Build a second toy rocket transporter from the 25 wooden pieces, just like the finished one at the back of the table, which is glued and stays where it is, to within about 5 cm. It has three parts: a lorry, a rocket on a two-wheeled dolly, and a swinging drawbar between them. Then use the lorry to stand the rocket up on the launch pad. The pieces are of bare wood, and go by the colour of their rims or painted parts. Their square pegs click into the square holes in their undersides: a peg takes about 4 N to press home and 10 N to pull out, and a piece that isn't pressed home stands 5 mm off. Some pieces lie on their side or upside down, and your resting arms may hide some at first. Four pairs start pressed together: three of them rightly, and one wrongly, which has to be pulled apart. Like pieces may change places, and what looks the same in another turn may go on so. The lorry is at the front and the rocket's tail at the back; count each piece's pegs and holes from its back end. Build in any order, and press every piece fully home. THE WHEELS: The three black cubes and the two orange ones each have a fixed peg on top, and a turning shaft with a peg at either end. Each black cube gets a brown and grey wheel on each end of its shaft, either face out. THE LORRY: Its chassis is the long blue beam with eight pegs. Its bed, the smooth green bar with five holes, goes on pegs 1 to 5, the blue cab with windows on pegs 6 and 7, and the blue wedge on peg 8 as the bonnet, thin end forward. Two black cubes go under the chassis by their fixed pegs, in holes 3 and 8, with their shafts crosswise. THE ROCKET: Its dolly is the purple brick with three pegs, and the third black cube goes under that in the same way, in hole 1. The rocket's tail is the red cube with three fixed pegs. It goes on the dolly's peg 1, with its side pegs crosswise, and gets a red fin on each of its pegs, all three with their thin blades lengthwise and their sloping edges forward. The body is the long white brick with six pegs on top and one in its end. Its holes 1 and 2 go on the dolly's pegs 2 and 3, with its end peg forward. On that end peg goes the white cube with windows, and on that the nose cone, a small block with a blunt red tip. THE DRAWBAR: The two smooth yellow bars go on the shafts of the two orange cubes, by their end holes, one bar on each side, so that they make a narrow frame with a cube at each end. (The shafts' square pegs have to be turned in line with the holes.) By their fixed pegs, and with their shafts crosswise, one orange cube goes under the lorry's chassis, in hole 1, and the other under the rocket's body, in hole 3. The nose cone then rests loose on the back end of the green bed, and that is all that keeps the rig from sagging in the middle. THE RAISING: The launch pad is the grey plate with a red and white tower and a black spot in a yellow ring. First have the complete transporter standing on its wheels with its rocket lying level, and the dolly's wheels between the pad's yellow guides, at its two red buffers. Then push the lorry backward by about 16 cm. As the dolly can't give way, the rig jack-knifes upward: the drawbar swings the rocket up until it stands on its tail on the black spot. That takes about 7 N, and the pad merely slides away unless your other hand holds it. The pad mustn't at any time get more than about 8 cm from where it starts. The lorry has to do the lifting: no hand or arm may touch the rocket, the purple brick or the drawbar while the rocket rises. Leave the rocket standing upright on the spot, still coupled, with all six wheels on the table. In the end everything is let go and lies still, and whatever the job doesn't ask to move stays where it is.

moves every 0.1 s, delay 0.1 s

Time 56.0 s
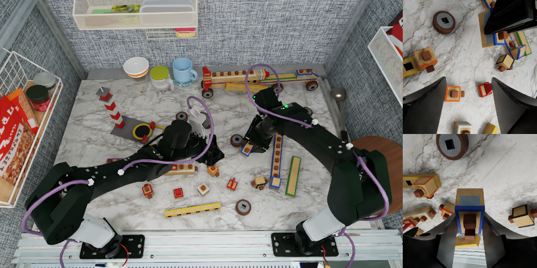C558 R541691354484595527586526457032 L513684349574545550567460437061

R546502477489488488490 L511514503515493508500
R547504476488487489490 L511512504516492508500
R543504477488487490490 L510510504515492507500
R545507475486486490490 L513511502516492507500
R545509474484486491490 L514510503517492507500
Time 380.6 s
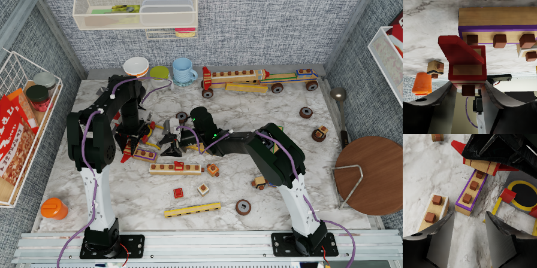C558 R458696358403520487484486598043 L431696355490594467597502475031

L504509503
L504509503
L504509503
L504509503
L503509503
L503508503
L502505502
L502503501
L501502501
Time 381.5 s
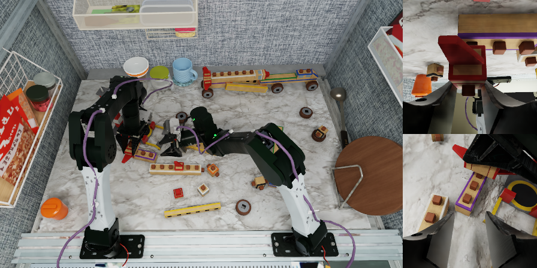C558 R458696358403520487484486598043 L431698356490594467597502475031

L501502501
L501501501
L501502500
L501502500
L501502500
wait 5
L502500500
L504500500
L504501500
L503500500
hold
hold
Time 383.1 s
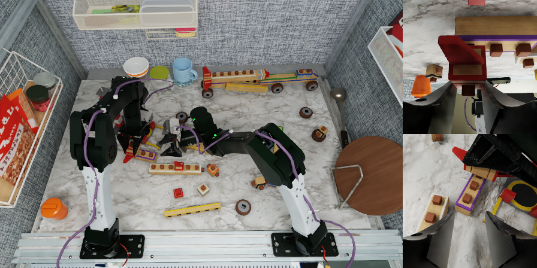C558 R458696358403520487484486598043 L432699356489594467597502475031

hold
L500505500497500500490
L500510499496500500490
L500511499495500500490
L500508499496500500490
L500506502499500500490
L501510504501500499490
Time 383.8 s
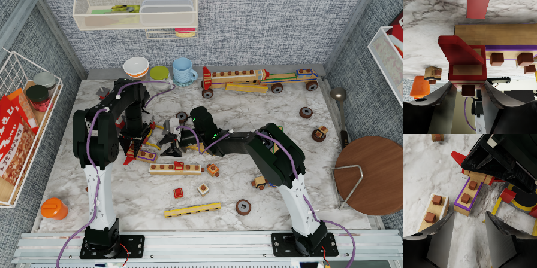C558 R458696358403520487484486598043 L432702355489592464597502475031

L501513507502499499490
L502517509503499498490
L502521511504499498490
L502523512505499498490
L503525513506499498490
L503529516507499497490
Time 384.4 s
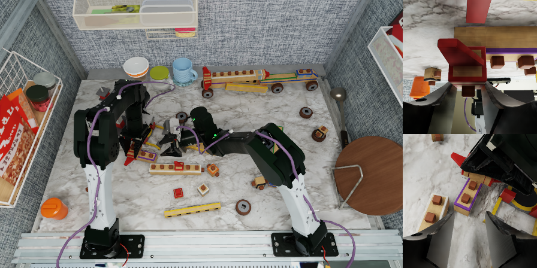C558 R458696358403520487484486598043 L432703355489592463597502475031

L503528516507499497490
L504528516507499497490
L504528516507499497490
L503528516507499497490
L503522514506499497490
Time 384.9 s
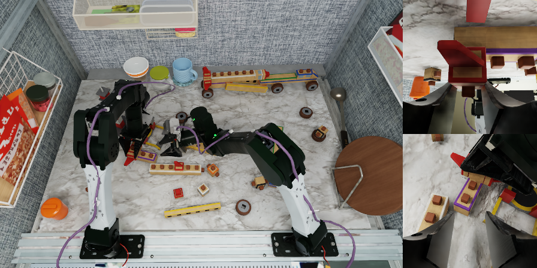C558 R458696358403520487484486598043 L432703355489592463597502475031

L502516511505499498490
L502510508504499498490
L501504505503499498490
L500498502502499499490
L499493499501499499490
L500493500
L500494501
L500494501
L500494501
L500494501
L500494501
L500494501
L500494501
L501494501
L501494501
L500495501
L499495501
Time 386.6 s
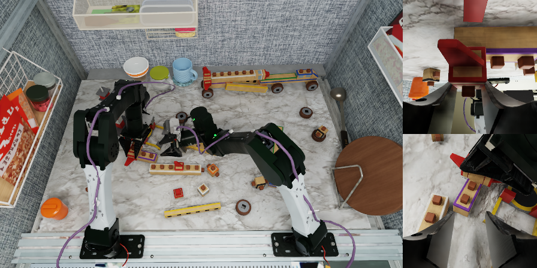C558 R458696358403520487484486598043 L432703355490592463597501476031

L499495501
L499495501
L499495501501501500514
L499495501501501500509
L498496501501501501508
L498497501
L498498501
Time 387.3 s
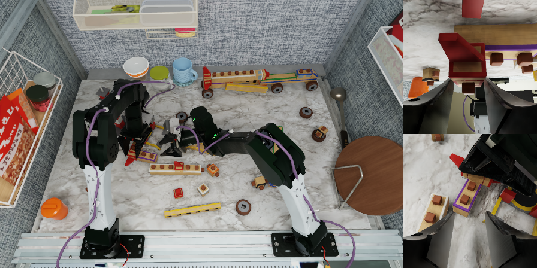C558 R458696358403520487484486598043 L433702355491593464597500476040

L498498500
R506501514498505498530 L499487501502500500500
R512501527497509495530 L500476502504500500500
R517501540495514493522 L500471500510499499500
R521500550494517491500 L500470499515499498500
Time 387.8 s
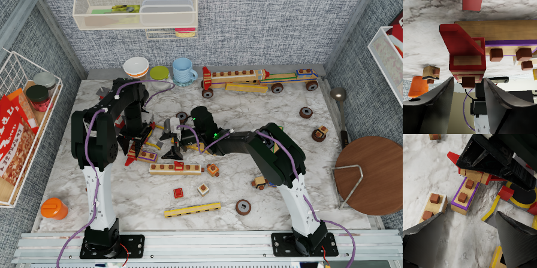C558 R459696360403521489486487598072 L433699355491594466597501476040

R521502548494517491500 L500475497516498498500
R521506545493516490500 L500481496517498497500
R521510542492516489500 L501488500518498497500
R519512537492514489500 L501495502516498498500
R521512539491515489500 L501491504519497497500
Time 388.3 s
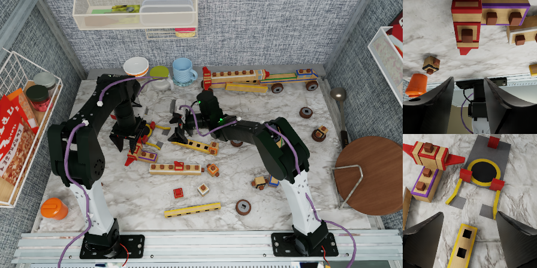C558 R466694378404529507505491600073 L433687351495599485597502478040

R523512541491516488500 L501488505522497497500
R518511531493513491500 L501493507518498497500
R519511529493512491500 L501489508520497497500
R518511527493512491500 L502488510522497496500
R516509529493511491500 L501488507524497495500
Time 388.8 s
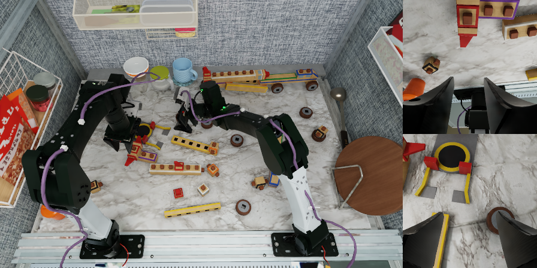C558 R472695391410538519519495598073 L433679349498600508598503481040

R518507530493512492500 L501481507527497495500
R518508526493511492500 L502477510529497495500
R517510522493510493500 L502477512529497495500
R510516517494508494500 L502480513527497494500
R505521512495506495500 L502483514525497495500
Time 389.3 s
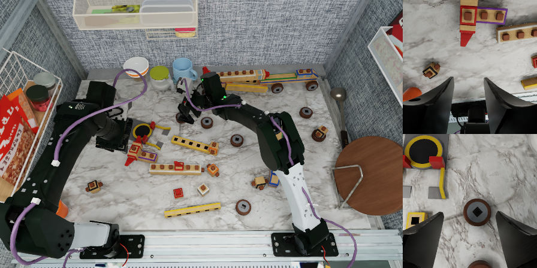C558 R476696402416546529531497595073 L433669344504591540599503485040

R502521508495504496500 L502487517521498496500
R502515505496503497500 L502489518519498496500
R502507503497502499500 L502491519516498497500
R501500502 L502492519515498497500
R501497502 L501494519512498497500
